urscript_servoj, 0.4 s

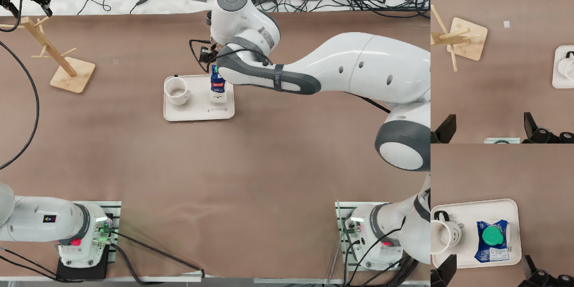R joints 43 31 6 -82 -10 123 57, 518 20 255, 17 8 -98, -5 -100 -8, 85. L joints -1 8 5 -82 -1 83 2, 557 558 453, -14 -1 -99, 5 -100 0, 85. Camera -38 29 1052, 32 1 -95, 0 -100 -1
servoj([0.7563, 0.5351, 0.0997, -1.4277, -0.1819, 2.1397, 0.9895]) # right
rq_move(2) # right
servoj([-0.0182, 0.1423, 0.0948, -1.4349, -0.0230, 1.4419, 0.0279]) # left
rq_move(0) # left

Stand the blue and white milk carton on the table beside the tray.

servoj([0.7601, 0.5715, 0.0921, -1.4195, -0.1900, 2.1686, 0.9967]) # right
